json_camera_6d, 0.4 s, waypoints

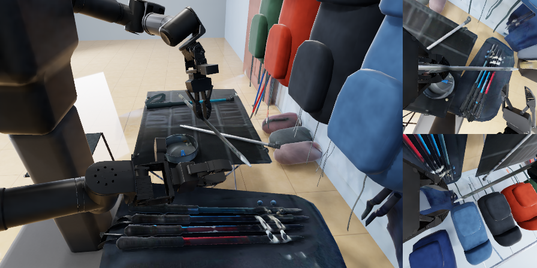R 70 104 668, 94 -8 34, 24 -58 -78, 56. L 8 -65 903, 15 95 27, -89 24 -37, 12. Camera 627, 0 -83 -56
{"right": {"position": [0.070, 0.104, 0.668], "rotation": [-0.263, -0.813, 0.519, 0.236, -0.576, -0.783], "gripper": 0.056}, "left": {"position": [0.008, -0.065, 0.903], "rotation": [0.421, 0.183, -0.888, -0.895, 0.244, -0.374], "gripper": 0.012}}

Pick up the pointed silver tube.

{"right": {"position": [0.071, 0.088, 0.692], "rotation": [-0.370, -0.680, 0.633, 0.134, -0.714, -0.688], "gripper": 0.046}, "left": {"position": [0.009, -0.066, 0.902], "rotation": [0.416, 0.183, -0.891, -0.897, 0.246, -0.368], "gripper": 0.000}}
